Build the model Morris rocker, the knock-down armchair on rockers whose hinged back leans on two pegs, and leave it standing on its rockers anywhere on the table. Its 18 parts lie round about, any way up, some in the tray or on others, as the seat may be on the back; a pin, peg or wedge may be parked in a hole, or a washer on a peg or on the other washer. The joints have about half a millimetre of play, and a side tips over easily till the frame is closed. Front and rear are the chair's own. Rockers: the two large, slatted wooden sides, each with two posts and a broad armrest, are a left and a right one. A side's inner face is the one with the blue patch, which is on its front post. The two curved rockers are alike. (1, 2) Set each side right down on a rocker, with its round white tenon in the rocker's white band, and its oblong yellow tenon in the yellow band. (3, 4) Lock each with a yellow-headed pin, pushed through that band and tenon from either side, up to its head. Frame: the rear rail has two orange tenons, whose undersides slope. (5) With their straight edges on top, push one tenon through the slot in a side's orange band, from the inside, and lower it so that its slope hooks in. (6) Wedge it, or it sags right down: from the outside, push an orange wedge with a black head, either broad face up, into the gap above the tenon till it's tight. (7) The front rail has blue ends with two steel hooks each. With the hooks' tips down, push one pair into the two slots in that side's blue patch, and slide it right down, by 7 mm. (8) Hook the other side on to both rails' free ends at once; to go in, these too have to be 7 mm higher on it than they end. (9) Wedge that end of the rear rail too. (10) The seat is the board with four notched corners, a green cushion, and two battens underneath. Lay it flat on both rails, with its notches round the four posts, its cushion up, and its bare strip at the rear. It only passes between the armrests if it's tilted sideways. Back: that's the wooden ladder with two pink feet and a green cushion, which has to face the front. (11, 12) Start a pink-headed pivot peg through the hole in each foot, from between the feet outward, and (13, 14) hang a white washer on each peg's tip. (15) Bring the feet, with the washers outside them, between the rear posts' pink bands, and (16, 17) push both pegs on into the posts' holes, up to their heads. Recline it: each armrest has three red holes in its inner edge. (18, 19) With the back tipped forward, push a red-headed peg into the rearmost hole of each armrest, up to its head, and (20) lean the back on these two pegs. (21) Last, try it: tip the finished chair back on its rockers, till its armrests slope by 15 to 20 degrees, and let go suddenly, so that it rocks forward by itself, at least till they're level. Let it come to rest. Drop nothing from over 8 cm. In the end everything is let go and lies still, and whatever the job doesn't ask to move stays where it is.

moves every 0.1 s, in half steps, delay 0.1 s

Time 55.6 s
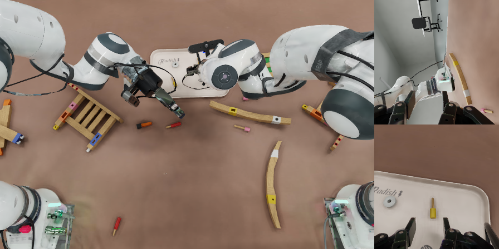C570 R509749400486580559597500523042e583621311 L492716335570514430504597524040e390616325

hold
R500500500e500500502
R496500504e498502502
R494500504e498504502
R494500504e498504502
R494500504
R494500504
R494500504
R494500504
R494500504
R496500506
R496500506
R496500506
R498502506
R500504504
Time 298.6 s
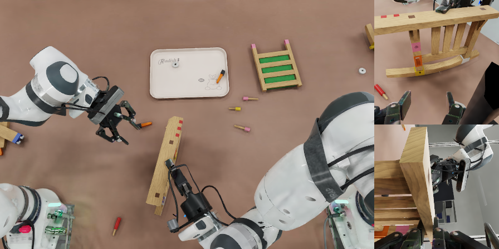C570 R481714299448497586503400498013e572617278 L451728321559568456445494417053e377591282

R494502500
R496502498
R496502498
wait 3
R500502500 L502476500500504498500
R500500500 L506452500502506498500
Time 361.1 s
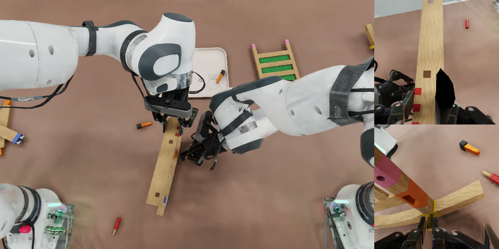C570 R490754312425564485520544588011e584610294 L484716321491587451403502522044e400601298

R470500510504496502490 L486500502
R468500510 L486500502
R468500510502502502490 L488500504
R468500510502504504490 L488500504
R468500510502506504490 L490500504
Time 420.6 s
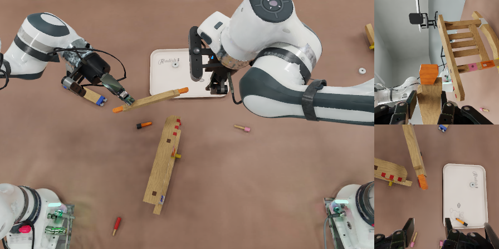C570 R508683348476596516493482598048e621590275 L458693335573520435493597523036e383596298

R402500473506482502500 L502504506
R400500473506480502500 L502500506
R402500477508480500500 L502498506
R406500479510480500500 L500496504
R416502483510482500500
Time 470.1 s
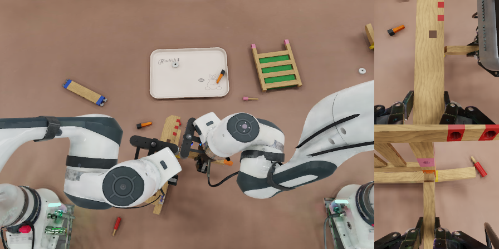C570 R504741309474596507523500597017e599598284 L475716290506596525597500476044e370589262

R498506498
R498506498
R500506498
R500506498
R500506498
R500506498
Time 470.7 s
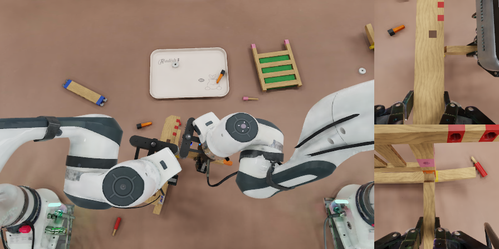C570 R504741309475596506523500597017e599598284 L475716290506596525597500476044e370589262

R500506498
R500504498
R500504500
hold
hold
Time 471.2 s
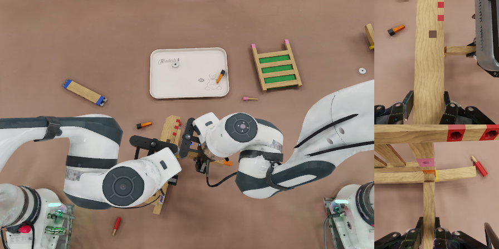C570 R504741308475597506524500597017e598598284 L474716290506596525597500476044e370589262

hold
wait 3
R500500500
L500500500
L500500500500500500530
L500500500500500500530
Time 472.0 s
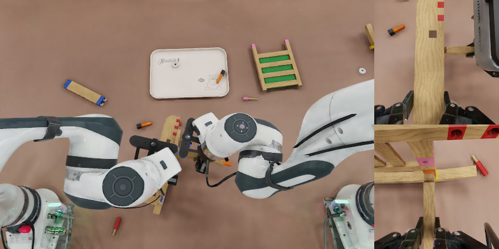C570 R504742308475597506524500597017e598598284 L474716290506596525597500476044e370589262

L500500500500500500530
L498502500500500500524
R506502498 L492506500500500502513
R508502498 L490508502
R508502498 L490508502
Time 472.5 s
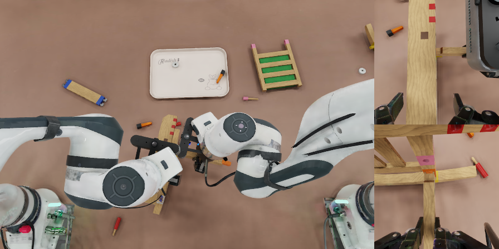C570 R503741309475597506524500597017e598599284 L476715290507596526597499476073e370589262

R508502498 L490508502
R508502498 L490508502
R508502498 L492506502
R508502498 L494504502
R508502498
R508502498
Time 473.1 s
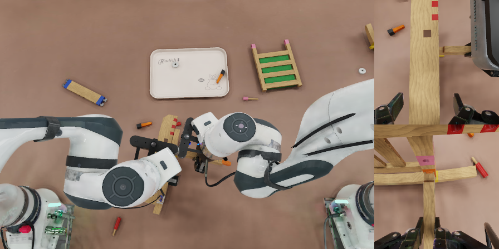C570 R503742309475597506524500597017e598599284 L474716290506597525597500476073e370589262

R504500498 L500496500
L500494500
L500488498
L500482498
L498474496
L498466492
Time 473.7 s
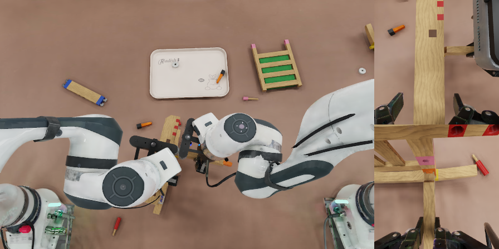C570 R504742308475597506524500597017e598599284 L474716290506596526597501476073e370589262

L500456490
L500450486
L500452486
L500458488
L500462490
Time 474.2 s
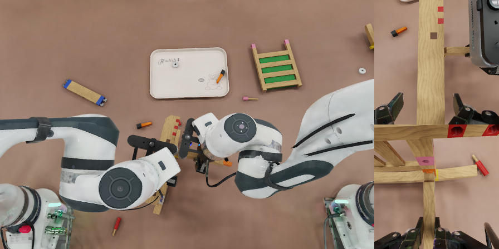C570 R504742308475597506524500597017e598599284 L474711289506596526597501475073e366589261

L500466490
L502466490
L502466490
L502470490
L502476492
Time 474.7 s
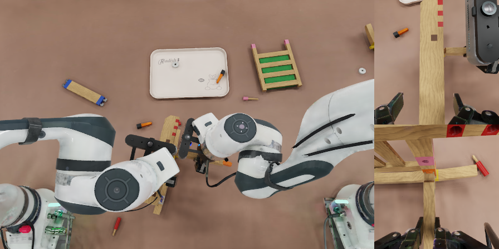C570 R504742308475597506524500597017e598599284 L474708289506596526597501475073e364590260

L502480492
L502484494
L502484494
L502484494
L502486496
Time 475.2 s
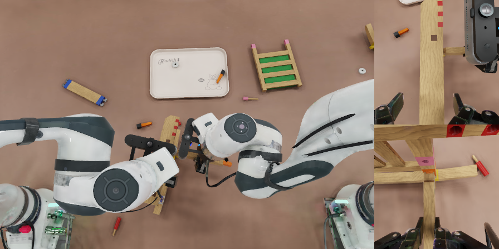C570 R504742308475597506524500597017e598599284 L474707288506596526597501476073e363590260

L502490498
L500494498
hold
hold
hold
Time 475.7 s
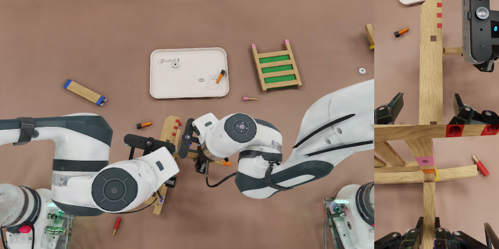C570 R504742308475597506524500597017e598599284 L474705288506596526597500476073e362590260

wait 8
R500504502
R500506502
R500508502
R498510502502500500490
R498510502
R498510502
R496510500
R496508500
R496508500
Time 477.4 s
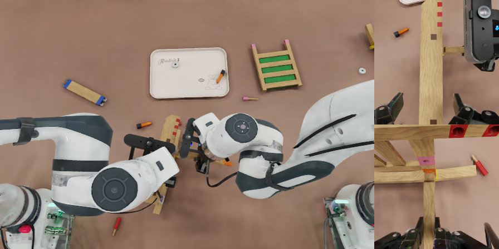C570 R504742308475597506524500597017e598598284 L474705288506596526597500476073e362590260

R496508500
R496508500
R496508500
R496508500
R496506502
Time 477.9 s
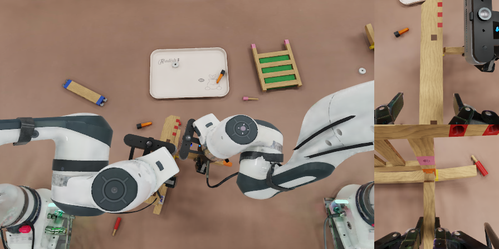C570 R504742308475596507524499597017e597599284 L474705287506596526597500476073e362590260

R496504502
R496502500
R496500500
R496500500
R496500500
R496500500
R496500500
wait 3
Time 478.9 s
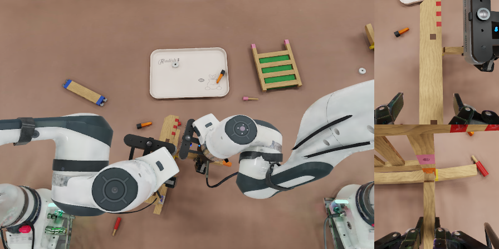C570 R503743309474596507524499597017e597599284 L474705287506597525597500476073e361590259

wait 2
L502490492502502496500
L502478482502504492500
L502448482508502484500
L502418484514498476500
L498414490514494476500
L490402500518488474500
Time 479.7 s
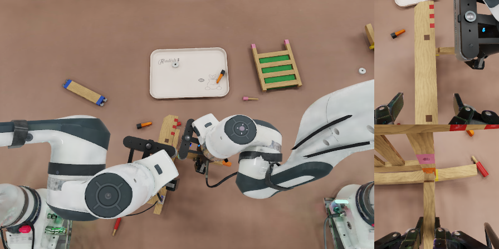C570 R503743309475596507524499597017e597599284 L476699285513595528596495474073e357591258

L480400508520484474500
L476396516524480474500
L476420516520482480500
L470422526522476478500
L466424536522470476500
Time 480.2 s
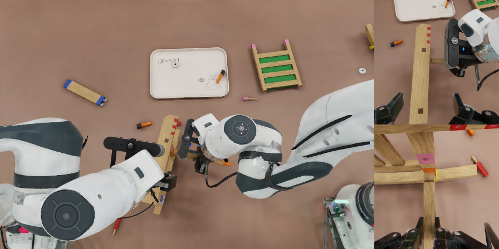C570 R503743309475596507524499597017e597599284 L476683284523591535597483481073e345594252

L460448548516460480500
L456472556512452486500
L452506560504446492500e492518450
L452530558498444496500e512508458
L452546552492442498500
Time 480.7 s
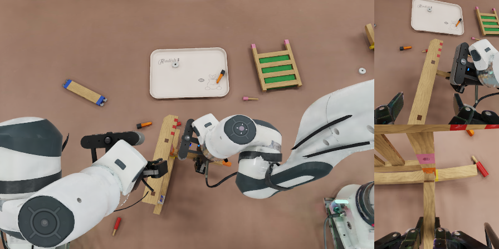C570 R503743309475596507524499597017e597599284 L471679291520588542597476505073e341597247

L452552544488442498500
L456554538486442500500
L458556534486442500500
L460562528484442502500
L462568526482442504500
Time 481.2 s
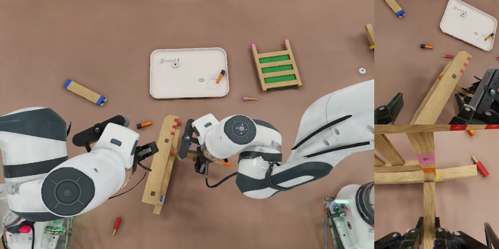C570 R503743308475597507524499597017e597599284 L462689298507592538589478539073e346596245

L464576522478444506470
L464582518474446506470
L466586514472448508470
L466586512470448508484
L466582510470448506500
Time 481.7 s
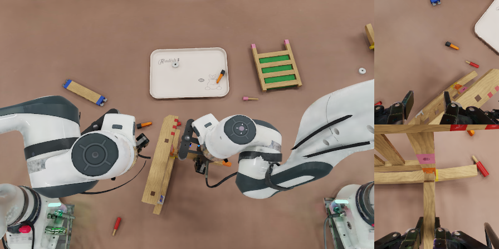C570 R503743308475597507524499597017e597599284 L456704301493598521573490567043e355593249

L468580508472448506500
L470574506472448504500
L474572504474446504500
L476568502474446504500
L476566500474446504500
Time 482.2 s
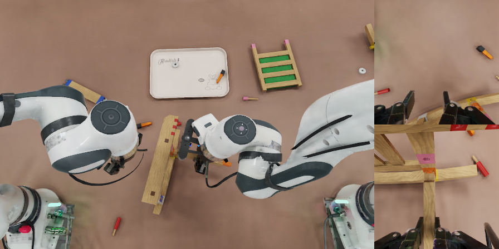C570 R503743308475597507524499597017e597599284 L450717300487599498550509586043e365590257

L478564496474446504500
L478562496476446504500
L480558494476446504500
L480556492476446506500
L482552492476446506500
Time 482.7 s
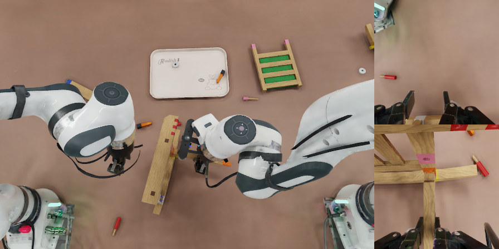C570 R503743308475597507524499597017e597599284 L446728298489596475521527594043e373589265

L484548492476446506500
L488546492476446506500
L488544490476448508500
L490540490476448508500
L492538490476448508500
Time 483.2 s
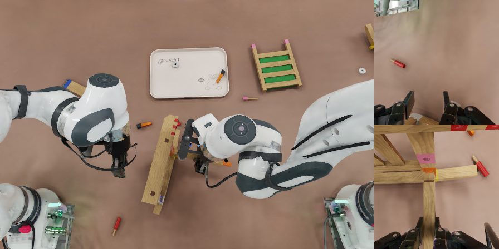C570 R503743308475597507524499597017e597599284 L444735295497590456492544590043e379590273

L494534490476446508500
L494532490474446510500
L496530490474448510500
L498526488474448510500
L500522488472448510500
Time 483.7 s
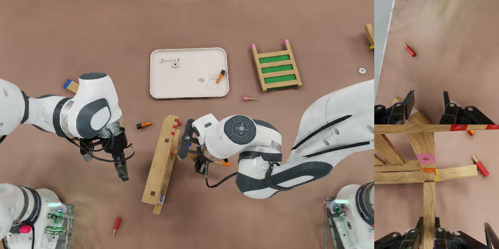C570 R503743308475597507524499597017e597599284 L444741293511581443465557574043e384591281

L500518486470448510500
L502512488468448510500
L504510488468450510500
L508508490468450508500
L510506492466450508500
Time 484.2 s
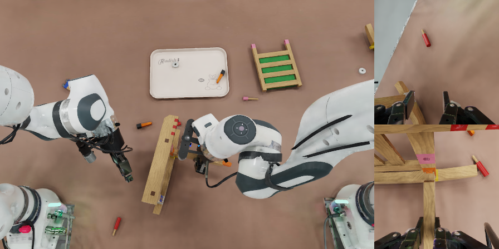C570 R503743308475597507524499597017e597599284 L446744292528571435444567549043e388594288

L512502494466450508500
L512500496464450508500
L514498498464450508500
L516496500464452508500
L516496504464452506500
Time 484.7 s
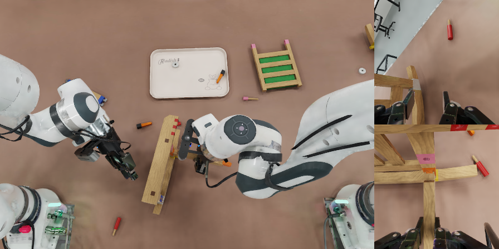C570 R503743308475597507524499597017e597599284 L450744292547558434433573516043e390596295

L516494506462452506500
L518492510462452504500
L518490512462452504500
L518490516460452504500
L516488516460452504500e488514538
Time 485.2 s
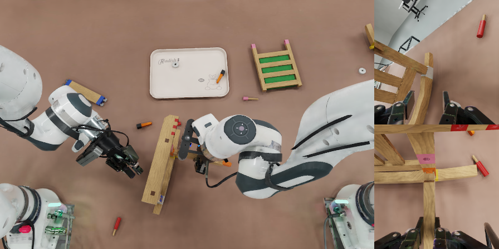C570 R503743308475597507524499597017e597599284 L454744295566546440433572482043e391600301

L514486520460452502500e486514538
L514486524460452500500
L514484526460452500500
L514484526460454500500
L514484526460454498500
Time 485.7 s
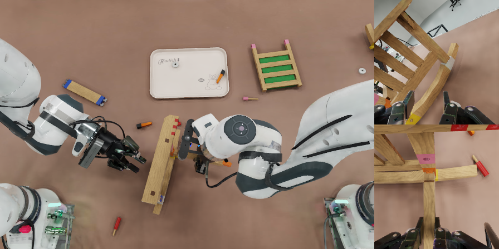C570 R503743308475597507524499597017e597599284 L458743302582534454444565449043e390603308

L512482530460454498500
L510482530460456498500
L506482528464462496500
L504482522468468496500
L502482518472474496500
